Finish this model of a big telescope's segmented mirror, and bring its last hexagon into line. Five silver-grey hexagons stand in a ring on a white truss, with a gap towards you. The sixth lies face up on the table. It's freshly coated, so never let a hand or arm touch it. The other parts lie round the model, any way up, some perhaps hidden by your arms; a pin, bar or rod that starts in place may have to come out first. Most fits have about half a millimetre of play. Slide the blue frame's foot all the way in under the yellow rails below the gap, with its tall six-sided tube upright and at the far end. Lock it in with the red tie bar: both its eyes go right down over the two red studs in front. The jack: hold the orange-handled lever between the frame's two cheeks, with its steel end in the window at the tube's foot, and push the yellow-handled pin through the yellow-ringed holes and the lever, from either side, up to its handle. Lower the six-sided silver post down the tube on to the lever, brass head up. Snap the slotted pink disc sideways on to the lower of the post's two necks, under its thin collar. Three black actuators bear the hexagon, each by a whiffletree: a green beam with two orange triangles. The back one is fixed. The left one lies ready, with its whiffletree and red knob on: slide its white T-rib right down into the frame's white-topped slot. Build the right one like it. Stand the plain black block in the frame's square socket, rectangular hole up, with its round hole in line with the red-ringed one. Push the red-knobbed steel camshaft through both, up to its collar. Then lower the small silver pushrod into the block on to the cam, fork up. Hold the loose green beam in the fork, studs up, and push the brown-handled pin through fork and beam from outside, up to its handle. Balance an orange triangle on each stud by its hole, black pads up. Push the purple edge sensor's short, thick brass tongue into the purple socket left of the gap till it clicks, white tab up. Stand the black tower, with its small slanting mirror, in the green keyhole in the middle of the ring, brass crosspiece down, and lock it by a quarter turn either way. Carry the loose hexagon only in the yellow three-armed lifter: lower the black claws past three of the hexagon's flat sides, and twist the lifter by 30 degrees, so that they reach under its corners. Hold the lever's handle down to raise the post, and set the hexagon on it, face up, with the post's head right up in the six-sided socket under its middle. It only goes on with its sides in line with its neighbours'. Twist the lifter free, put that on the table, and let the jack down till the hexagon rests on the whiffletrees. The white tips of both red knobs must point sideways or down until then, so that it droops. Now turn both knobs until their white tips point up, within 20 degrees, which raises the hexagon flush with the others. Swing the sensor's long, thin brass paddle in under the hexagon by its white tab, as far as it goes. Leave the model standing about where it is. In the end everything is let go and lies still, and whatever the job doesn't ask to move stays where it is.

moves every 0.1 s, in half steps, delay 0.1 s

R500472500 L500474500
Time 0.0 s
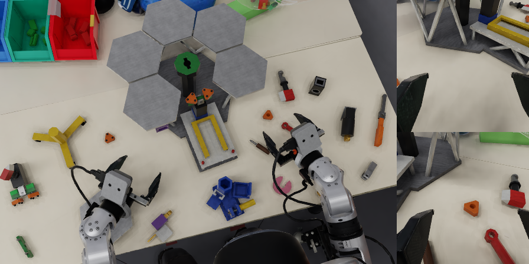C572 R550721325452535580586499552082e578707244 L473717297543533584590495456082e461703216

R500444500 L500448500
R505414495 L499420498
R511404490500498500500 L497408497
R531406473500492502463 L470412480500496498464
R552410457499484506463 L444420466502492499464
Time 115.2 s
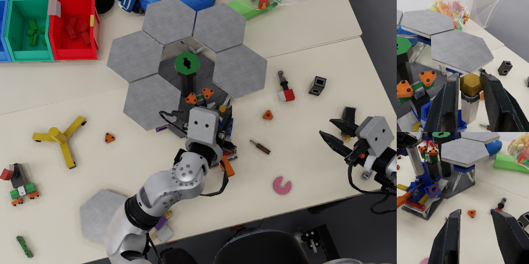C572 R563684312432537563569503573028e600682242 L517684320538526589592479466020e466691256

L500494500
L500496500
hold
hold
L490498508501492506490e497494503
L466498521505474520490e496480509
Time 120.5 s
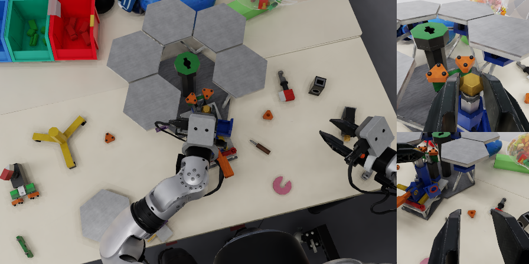C572 R563684312432537563569503573028e600682242 L507697325514524596599497486020e465693253

L502518500
L502516500
L502514500
L502512500
L502510500
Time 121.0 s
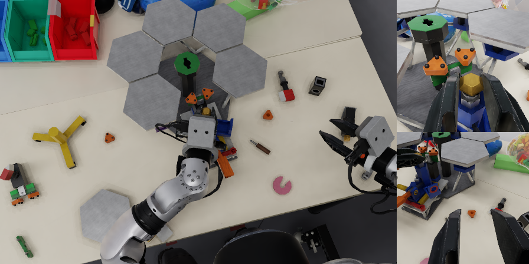C572 R563684312432537563569503573028e600682242 L507699326514524596599497486020e465694252

L502506500
hold
hold
hold
R495512497495492486528 L500502500500500498514
R487522495492482475528 L500502500500500498506
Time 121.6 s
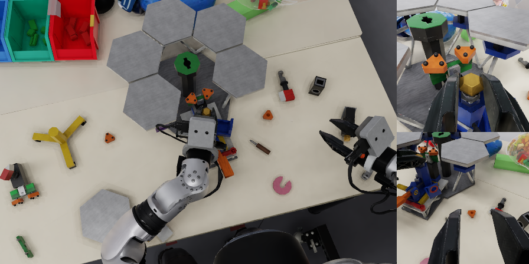C572 R563685312432539562568503574040e600680243 L507700326514524596599497487021e465695251

R485532494490478467515 L498498481
R485536494490476467500 L495492462
R485536492492476467500 L490486450498502501500
R488536491492476467500 L483482451
R488538489492476467500 L466480453496504501500
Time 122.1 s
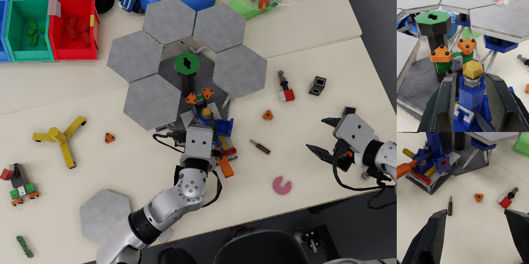C572 R559691310435561545552493585055e601671247 L505698319513524596599499487026e461694247

R488538489492476467500 L452480453496504499500
R489536487491478469500 L441478455494506499500
R491536487491480469500 L443476453494508499500
R495528488493486478500 L456478462496506499500
R495528488493486480500 L458476463497506497500
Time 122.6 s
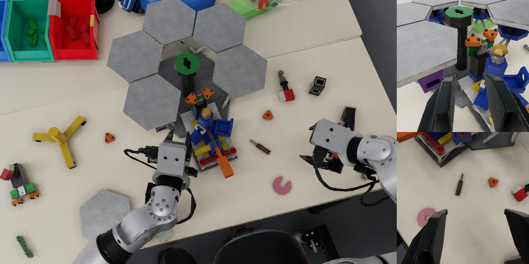C572 R557699307446579529533488594055e600662252 L491695308515529594599500484026e449686234

R493528488495484480500 L448476461497506497500
R493528488495484478500 L442476459496504499500
R492534484491484479500 L446470460499506498500
R493536480489486479500 L443464462499506498500
R499544477487488478500 L443462463
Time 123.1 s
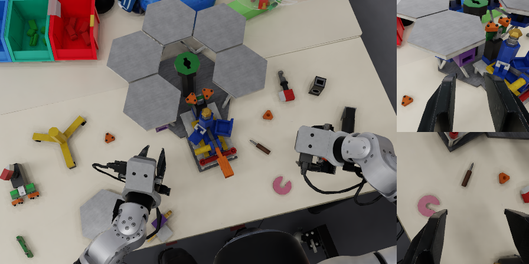C572 R553701306454586523519484597055e597657256 L479694299517536592598499482026e444677219

R507554473484488471500 L444454468502506499500
R503544480489486470500 L438448468506504501500
R502538482492486473500 L437450470505504503500
R505538481492486473500 L432456467503504505500
R503536480494484474500 L430466465499504506500
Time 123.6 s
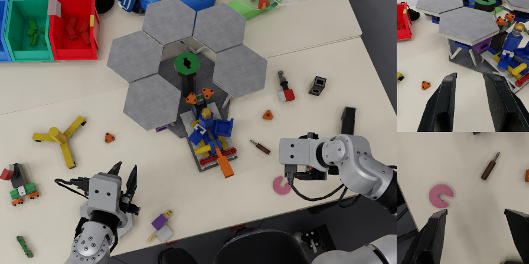C572 R553710301470595510506491599055e595662262 L467687290522536591597496477026e446672205

R498532483495484476500 L433474463495502505500
R500524490496490483500 L453484474
R499526487496490481500 L474492488
R497530485495486478500 L488496497
R496530483495484478500 L492500498
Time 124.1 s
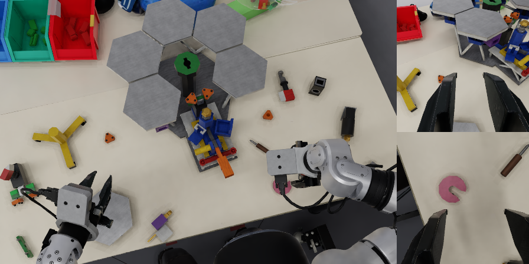C572 R551716297484599504494495600055e592665267 L459684285523538590597498476026e447673201

R500528484496488481500 L494502499
R499522487497490485500 L494500499
R498518489497490487500 L494500499
R496514493498490489500 L496502499
R496514493498492489500
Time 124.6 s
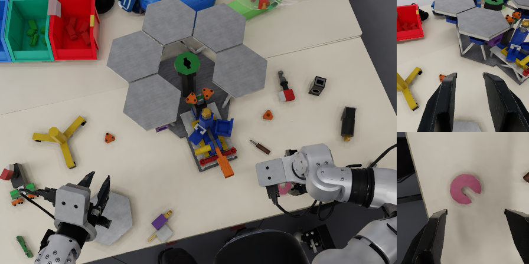C572 R551721294496600499486500599055e588667272 L458684285522538590597498477026e447673201

R496514493498492489500
R496512493500492492500
R497506497501494494500
hold
R495498503
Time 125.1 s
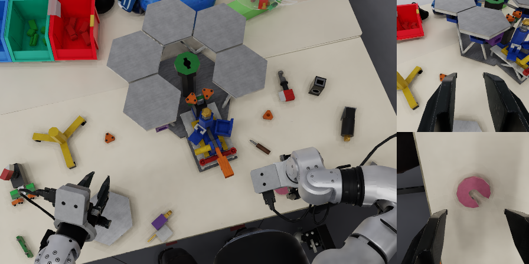C572 R551723293501600498482502598055e586668274 L458684285522539590597498477026e447673201

R495498503
R493498502
R495498503
hold
hold
